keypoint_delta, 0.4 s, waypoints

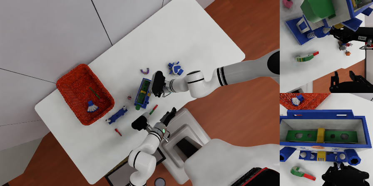R 81 778 92, -35 94 3, 22 5 97, 12. L 160 725 -31, 49 73 48, 55 -68 49, 39. Camera 825, 0 100 9, 100 0 0

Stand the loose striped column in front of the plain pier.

R503495499488495516484493496 L500499501503498501498504496
